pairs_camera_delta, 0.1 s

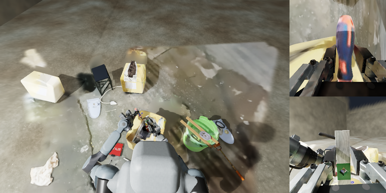R 27 190 1083, -52 -77 37, 85 -42 32, 26. L -70 160 1292, 33 -22 92, 56 -74 -37, 31. Camera 1475, -1 -62 -79

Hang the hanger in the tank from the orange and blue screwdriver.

R: rotation rx=+0.1 ry=-0.1 rz=-0.1 grip=-26 | L: position x=+2 y=+6 z=+4 rotation rx=-0.5 ry=+0.0 rz=+0.0 grip=-31
